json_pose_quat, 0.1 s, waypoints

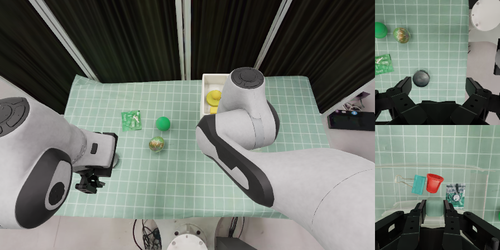R 488 -104 177, -3 1 -100, -1 100 1, 27. L 333 248 304, -1 -2 -100, -100 0 1, 85. Camera 233 5 869, 38 3 -92, 4 -100 -1
{"right": {"position": [0.488, -0.104, 0.177], "rotation": [0.016, 0.003, -1.000, -0.004], "gripper": 0.027}, "left": {"position": [0.333, 0.248, 0.304], "rotation": [0.009, 0.706, -0.708, 0.005], "gripper": 0.085}}

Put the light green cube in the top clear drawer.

{"right": {"position": [0.490, -0.110, 0.167], "rotation": [0.001, 0.009, -1.000, -0.001], "gripper": 0.000}}
